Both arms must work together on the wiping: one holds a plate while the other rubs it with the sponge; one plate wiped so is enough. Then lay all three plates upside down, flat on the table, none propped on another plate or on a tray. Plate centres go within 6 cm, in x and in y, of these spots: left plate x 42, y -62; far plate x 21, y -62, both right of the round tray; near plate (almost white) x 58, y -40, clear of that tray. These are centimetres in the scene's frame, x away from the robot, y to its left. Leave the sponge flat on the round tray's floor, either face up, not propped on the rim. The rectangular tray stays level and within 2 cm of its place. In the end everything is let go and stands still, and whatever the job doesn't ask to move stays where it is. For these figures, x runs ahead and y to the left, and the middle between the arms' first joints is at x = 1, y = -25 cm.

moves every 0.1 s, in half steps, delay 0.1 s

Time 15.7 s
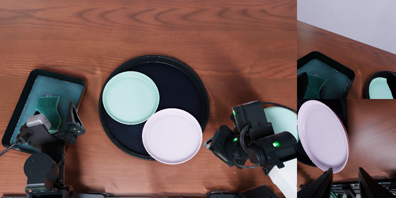C571 R546695281463592514576538447034 L441679303487516598594471517098

R495514503
R489530504497500499500
R486552504493500497500
R483566503491502496500
R487564501490502494500
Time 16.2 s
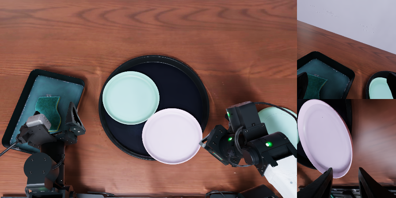C571 R542701283462591514577540450034 L441679303487516598594471517098

R493552500490504494500
R495538503494504494492
R495532503497504495492
R497530502497504495490
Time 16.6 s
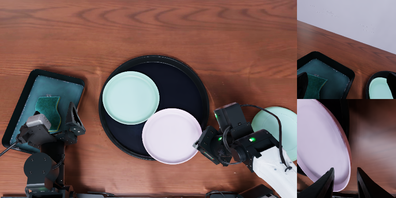C571 R540708283462592510577538448029 L441679303487516598594471517098

R498530504499504494494
R502520503499504494490
R505512501499504494493
R507506503
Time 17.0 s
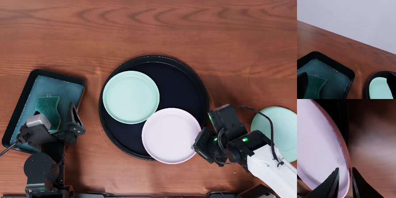C571 R539712283463592510577537447016 L441679303487516598594471517098

R507504503
R507504503
R507504503
R505502504501500497486
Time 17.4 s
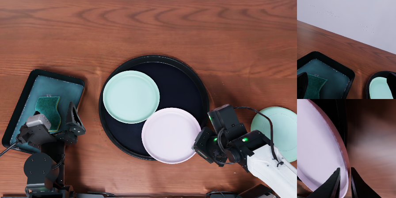C571 R539712283463592510576536447014 L441679303487516598594471517098

R504502502501500497486
R503500501502500499495
R501498502500500500495
R500498500500500500495
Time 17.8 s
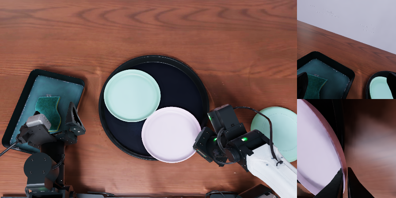C571 R539712283464593510577535446006 L441679303487516598594471517098

R502480499
R504462495
R507432496
R507408503508500505495
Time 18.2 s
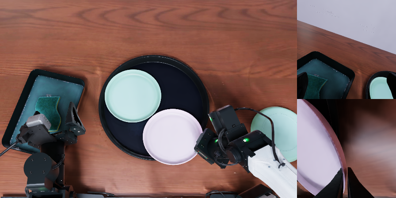C571 R541711280466594507577532445006 L441679303487516598594471517098

R499408514511498507495
R496418521514498508495
R495446515510496506495
R494464513508496505495
